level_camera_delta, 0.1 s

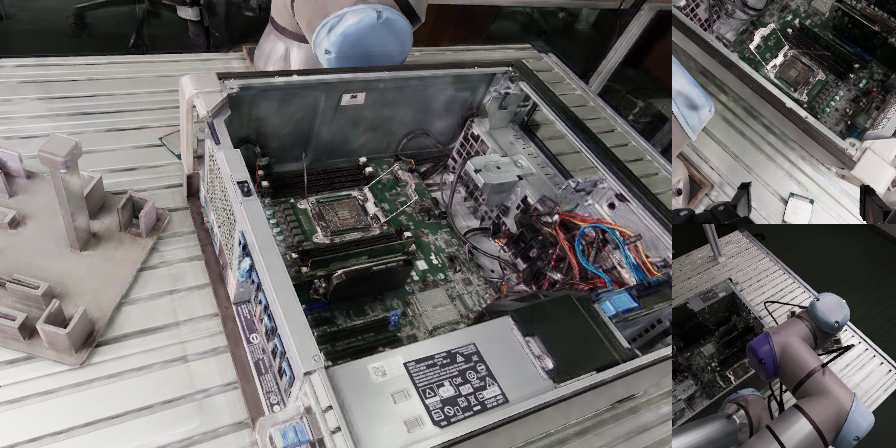R -58 293 522, 19 97 -13, -49 -2 -87, 83. Camera 491, 16 74 66, 98 -21 0

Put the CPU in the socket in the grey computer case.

R486502510500532496500
